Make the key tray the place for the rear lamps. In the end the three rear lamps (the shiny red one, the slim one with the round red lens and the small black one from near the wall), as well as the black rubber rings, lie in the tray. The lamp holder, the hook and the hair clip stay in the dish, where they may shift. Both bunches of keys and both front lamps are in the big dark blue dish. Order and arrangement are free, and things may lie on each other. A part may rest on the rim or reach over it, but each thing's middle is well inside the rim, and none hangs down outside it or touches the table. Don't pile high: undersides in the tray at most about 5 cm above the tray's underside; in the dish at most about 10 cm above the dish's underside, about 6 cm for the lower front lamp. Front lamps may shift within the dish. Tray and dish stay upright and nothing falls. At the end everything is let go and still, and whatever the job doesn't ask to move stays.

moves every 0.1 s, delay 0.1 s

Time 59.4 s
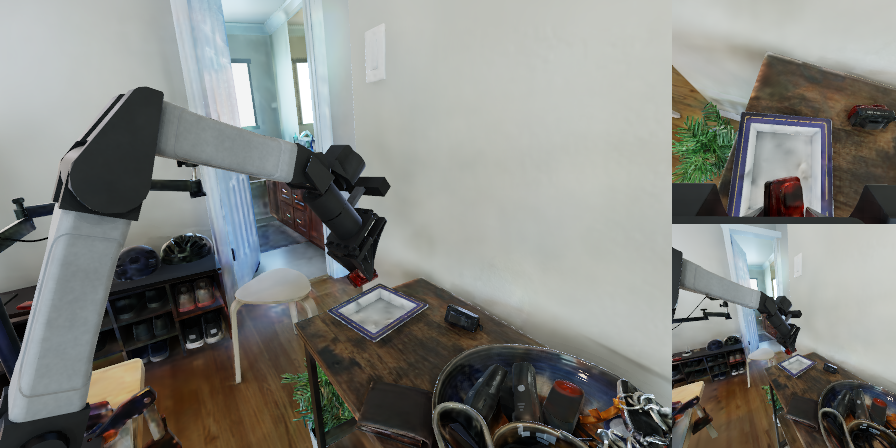C519 R509578395548581535566493426033

R499537514501505500490
R502536508501504499490
R502535504500503499490
R502529504
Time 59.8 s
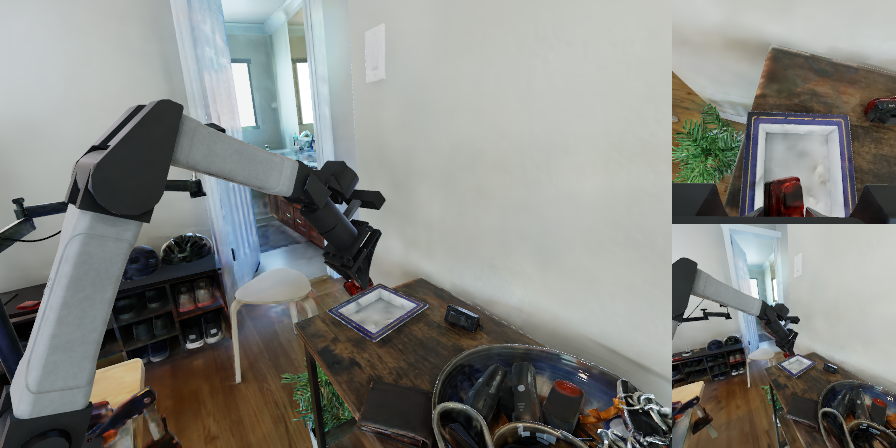C519 R508585399549581533563493423033

R501526505
R501525506
R500526505
R499527504
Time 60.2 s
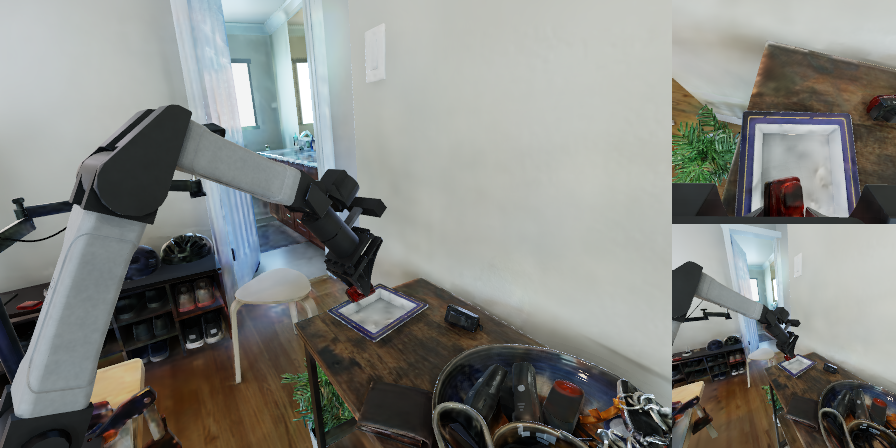C519 R509588399550580533562493422033

R498528503
R498528503
R498526503
R498523503
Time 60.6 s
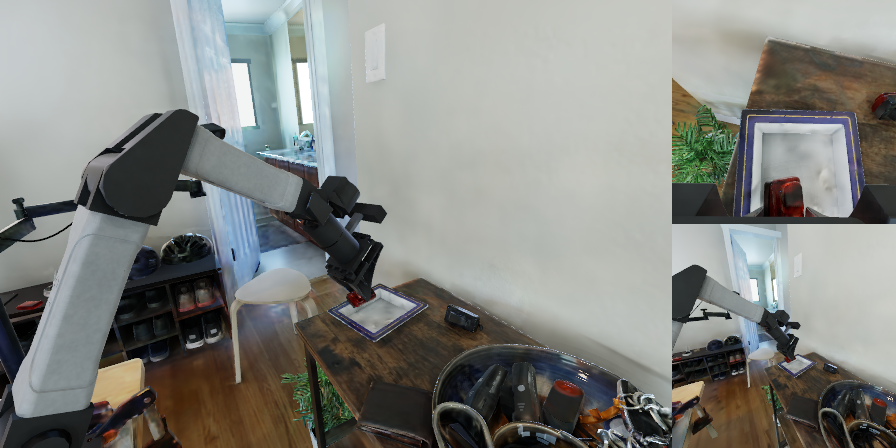C519 R509592399550580533562493422033

R498520503
R497518502
R497518502
R497518502
